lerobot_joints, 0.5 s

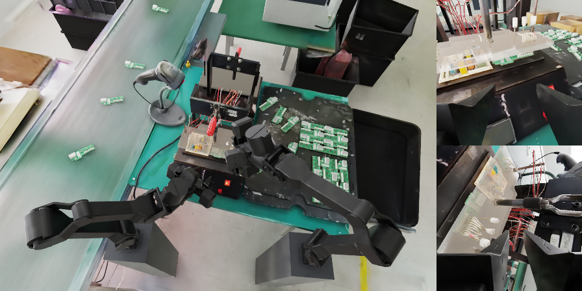R joints 48 78 59 -16 9 -78, 295 -22 214, 65 50 -56, 51 26 82, 17. L joints -60 64 14 26 -24 -10, 216 74 107, 77 -52 -38, -56 -83 0, 51. Camera -142 12 942, 50 2 -87, 8 -100 2
{"right_j1.pos": 48.3, "right_j2.pos": 77.9, "right_j3.pos": 59.1, "right_j4.pos": -16.0, "right_j5.pos": 8.8, "right_j6.pos": -77.8, "right_grip.pos": 20, "left_j1.pos": -60.5, "left_j2.pos": 64.3, "left_j3.pos": 14.0, "left_j4.pos": 25.6, "left_j5.pos": -24.4, "left_j6.pos": -10.5, "left_grip.pos": 59}

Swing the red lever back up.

{"right_j1.pos": 50.2, "right_j2.pos": 74.2, "right_j3.pos": 65.4, "right_j4.pos": -13.7, "right_j5.pos": -3.1, "right_j6.pos": -82.3, "right_grip.pos": 56, "left_j1.pos": -60.5, "left_j2.pos": 64.3, "left_j3.pos": 14.0, "left_j4.pos": 25.6, "left_j5.pos": -24.4, "left_j6.pos": -10.5, "left_grip.pos": 59}
